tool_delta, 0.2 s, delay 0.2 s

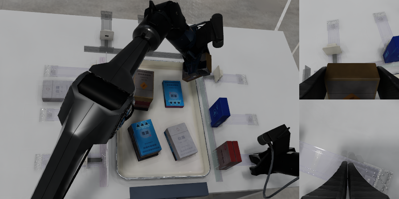R 458 702 221, -15 93 35, 90 -1 43, 0. L 279 578 440, 72 69 3, -5 9 -99, 55. Camera 719, 19 87 46, 98 -21 0

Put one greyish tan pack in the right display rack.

R491495502502497500500 L496478499503510490494
